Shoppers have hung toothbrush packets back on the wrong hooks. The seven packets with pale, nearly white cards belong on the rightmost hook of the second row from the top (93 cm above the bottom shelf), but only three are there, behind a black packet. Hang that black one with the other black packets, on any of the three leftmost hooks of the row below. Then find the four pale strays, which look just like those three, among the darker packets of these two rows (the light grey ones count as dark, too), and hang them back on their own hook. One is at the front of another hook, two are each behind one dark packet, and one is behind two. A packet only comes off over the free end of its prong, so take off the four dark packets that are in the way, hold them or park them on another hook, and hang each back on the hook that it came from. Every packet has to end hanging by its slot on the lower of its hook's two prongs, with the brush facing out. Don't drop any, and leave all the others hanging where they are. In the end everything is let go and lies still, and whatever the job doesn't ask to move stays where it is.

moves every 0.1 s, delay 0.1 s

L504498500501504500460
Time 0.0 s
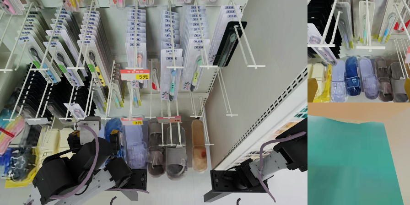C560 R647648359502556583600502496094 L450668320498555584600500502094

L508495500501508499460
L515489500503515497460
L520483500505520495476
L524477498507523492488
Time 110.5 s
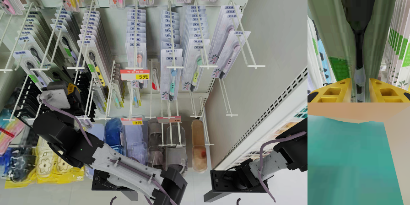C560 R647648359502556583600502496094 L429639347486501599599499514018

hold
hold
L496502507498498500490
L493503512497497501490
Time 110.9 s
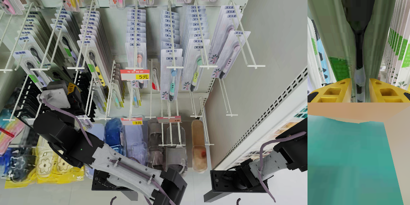C560 R647648359502556583600502496094 L429639348486501599599498514018

L492503511497496502490
L492504510496496502490
L496503509496498502490
L498502509497499502490
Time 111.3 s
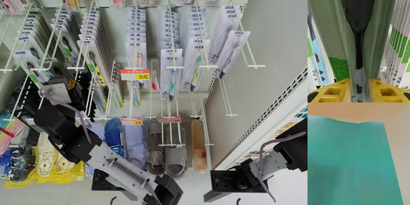C560 R647648359502556583600502496094 L429639352485505599599498515018

L499502508498500502490
L500503508497500502490
L500503508497501502490
L500502508497501502490
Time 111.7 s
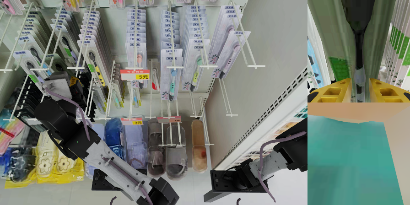C560 R647648359502556583600502496094 L429640354486507599599498514018

L499502506
L499502503
hold
hold
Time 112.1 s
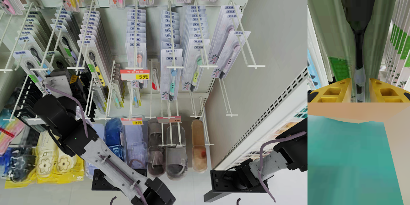C560 R647648359502556583600502496094 L429641356486509599599498514018

hold
hold
hold
hold
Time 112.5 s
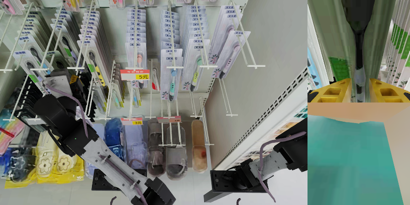C560 R647648359502556583600502496094 L429641356486509599599499514018

L500501501500500500514
L500501501500500500514
L500501500500500500512
hold
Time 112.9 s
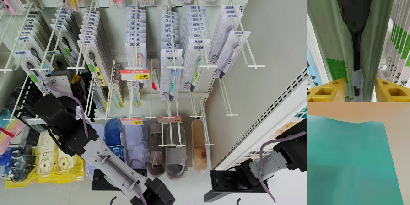C560 R647648359502556583600502496094 L429641356486509599599499514030

hold
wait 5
L504501495501503499500
L509500489503506498500
L513499476505506498500
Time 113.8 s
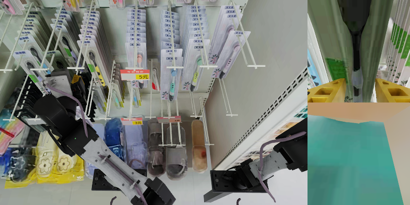C560 R647648359502556583600502496094 L429640355486508599599500514030

L516500466506507497500
L509501461505501498500
L503503462503495498500
L503506475502497497500
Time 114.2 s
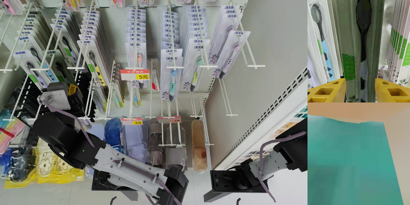C560 R647648359502556583600502496094 L428637341479501598598503521030

L492508483501496496500
L478510486500493495500
L472509487500491496500
L466509489500491496500
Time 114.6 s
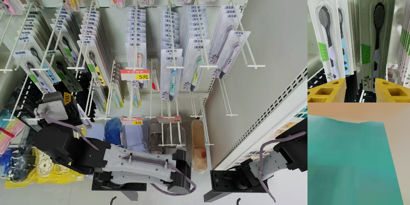C560 R647648359502556583600502496094 L423637335469499595595504531030

L462509490500492496500
L460510490500492495500
L467509500500499495500
L476506511500506497500
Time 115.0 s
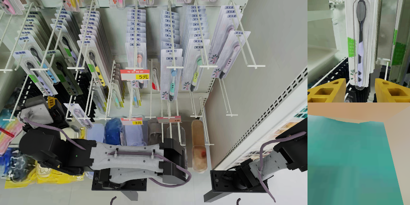C560 R647648359502556583600502496094 L412639333463500593593502537030

L486503524500514498500
L496499531500518499500
L502496524501514500500
L504494521501512501500
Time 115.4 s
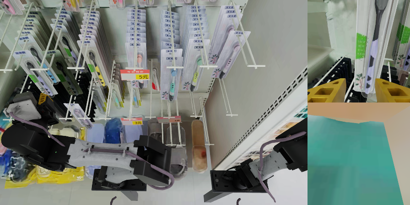C560 R647648359502556583600502496094 L406641342477501597597499523030

L503495519501511500500
L502496516500510499500
L503497514500508499500
L504495513500507500500
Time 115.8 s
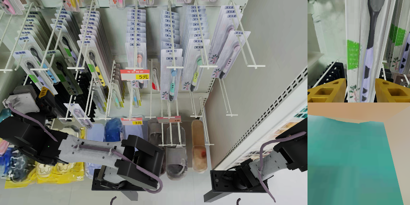C560 R647648359502556583600502496094 L406641346484502599599499516030

L503496512501507500500
L502495508501505501500
L502496508500505500500
L503496509500505499500
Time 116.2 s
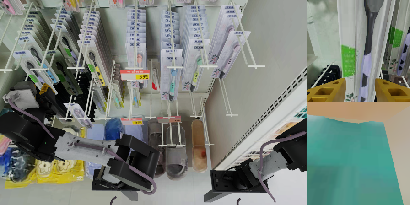C560 R647648359502556583600502496094 L406641349489501599599500511030

L502496510500506499500
L502498510500506499500
L502497507500504500500
L503496504501503500500
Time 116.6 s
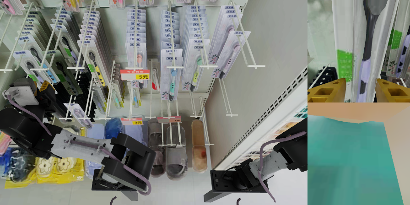C560 R647648359502556583600502496094 L406642352492502600600498508030

L503495502
L502496502
L502498502
L502498502
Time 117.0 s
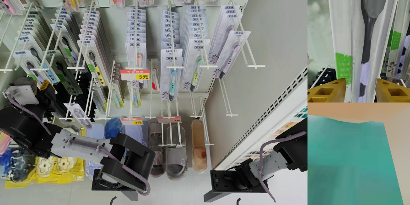C560 R647648359502556583600502496094 L407641352493501600600499507030

L502498502
L501498501
L501498501
hold
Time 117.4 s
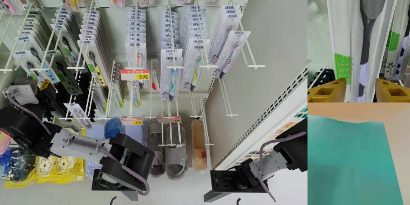C560 R647648359502556583600502496094 L407640352494501600600498506030

hold
hold
hold
L500500500500500501470
L500500500500500501470
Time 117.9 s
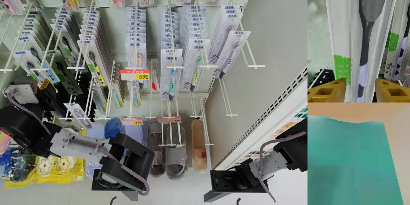C560 R647648359502556583600502496094 L407640352495501600600499505018

L499501500499500500482
L499501500499500500483
L500501499500500500483
hold
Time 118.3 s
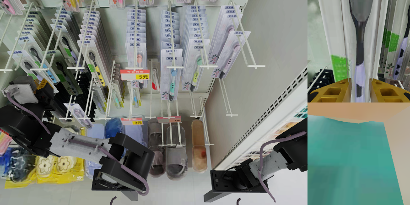C560 R647648359502556583600502496094 L407640352495501600600498505018

hold
hold
hold
L503500496
L507498493500499500490
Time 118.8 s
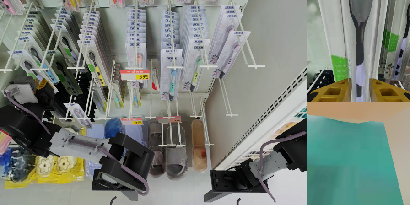C560 R647648359502556583600502496094 L407640352495501600600499505018

L507498485500494500490
L505498477500489500490
L502502469500484500490
L499502465500480500490
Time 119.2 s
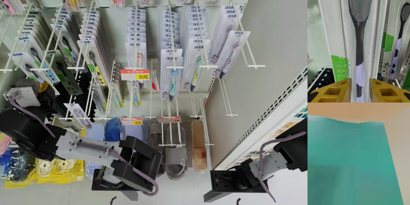C560 R647648359502556583600502496094 L410638347488501599599499512018

L501503466500480500490
L502504470500482500490
L508506476500486500490
L515508481500490499490
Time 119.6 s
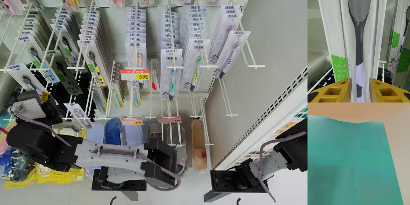C560 R647648359502556583600502496094 L412638337470500595595500530017

L512508478501490499490
L506506473501489500490
L508508472501488498490
L514511474502488496490
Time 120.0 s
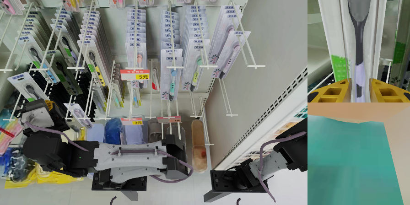C560 R647648359502556583600502496094 L415637328456499590590503544017

L525512486501490496490
L531512496501491496490
L527508504500495498490
L519504507499497501490
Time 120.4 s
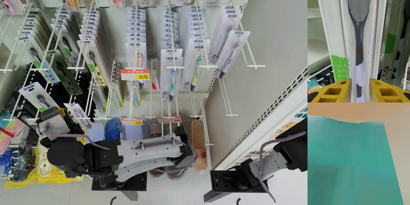C560 R647648359502556583600502496094 L426640325448499586586500552018

L512503511499504500490
L510501515499508500490
L505500510499506500490
L502500509499507500490
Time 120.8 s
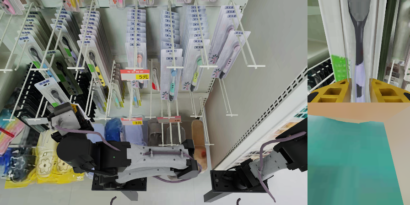C560 R647648359502556583600502496094 L432641331459500591591500541018

L500500509499508500490
L502499511499510501490
L497494512500513501490
L492490513499515501490
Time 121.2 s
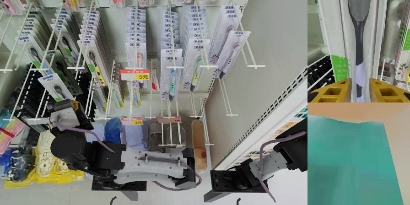C560 R647648359502556583600502496094 L431640334470500596596501530017

L493494510499511498490
L500496506500507500490
L505494502500503503490
L505495501
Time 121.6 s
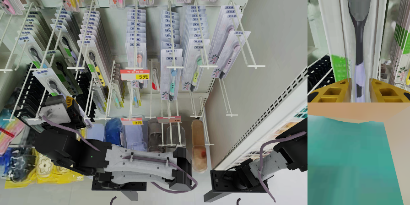C560 R647648359502556583600502496094 L429640336477501597597499523017

L504496500
L503497500
L503497500
L502498500
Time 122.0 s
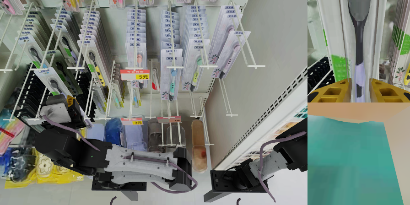C560 R647648359502556583600502496094 L429639336478501598598500522017

hold
hold
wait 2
L498500502500499500490
L496500503500497501490
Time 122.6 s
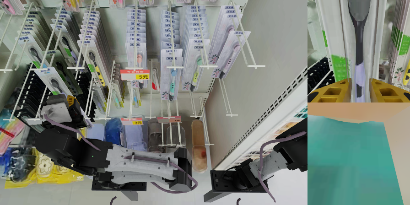C560 R647648359502556583600502496094 L431639337479501598598500521017

L495500504500496500490
L493500504500495500490
L492501504500495500490
L492501504500494500490
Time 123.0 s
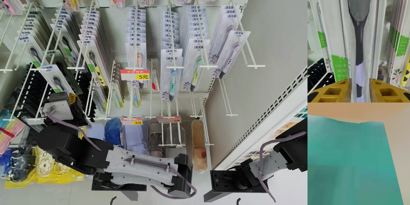C560 R647648359502556583600502496094 L431639338479501598598501521018

L492501504500494499490
L492501504500494499490
L491501503501494499490
L490500503501493499490
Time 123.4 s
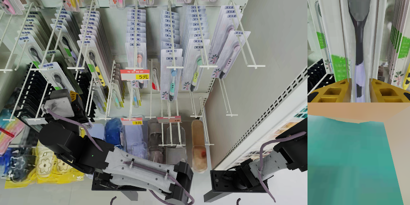C560 R647648359502556583600502496094 L431639340478502597598501522018

L489501504501492498490
L488502505501491498490
L488502506501490497490
L489502506501490497490
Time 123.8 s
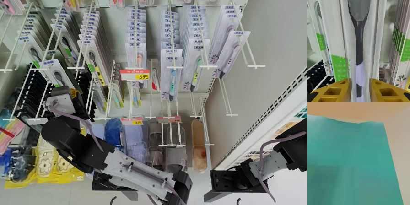C560 R647648359502556583600502496094 L431639343475501597597501525018

L489502504501490497490
L490502503501492497490
L493502503501494497490
L496502504500496497490
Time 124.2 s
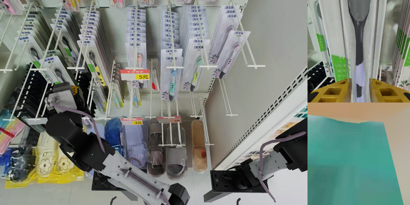C560 R647648359502556583600502496094 L431639345472501596596500528018

L497503505500497497490
L497502504501497498490
L496502502501497498490
L496502501500497498490
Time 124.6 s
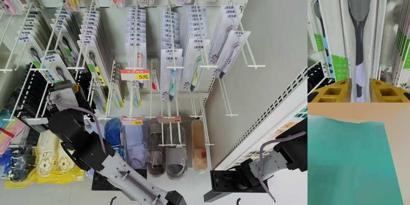C560 R647648359502556583600502496094 L431639346471502596596499529018

L496502500500498498490
L496502500
L496502500
L496502500
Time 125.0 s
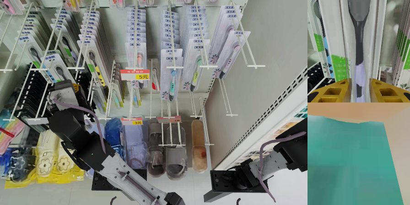C560 R647648359502556583600502496094 L431639346471502596596499529018

L496502500
L497502500
L498502501
L498502501
L498501500
hold
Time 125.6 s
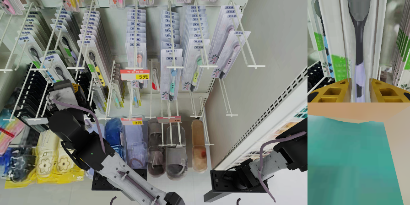C560 R647648359502556583600502496094 L431639347470502595595498530018

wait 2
L499501500500499500514
L500501500500499500514
L500501500500500500512
hold
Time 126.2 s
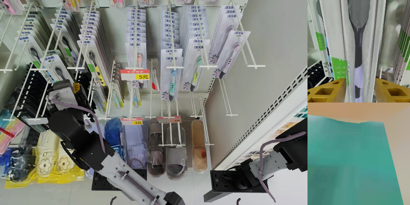C560 R647648359502556583600502496094 L430639346469502595595498531030

hold
hold
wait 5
L505501498500503500500
L509501495500506501500
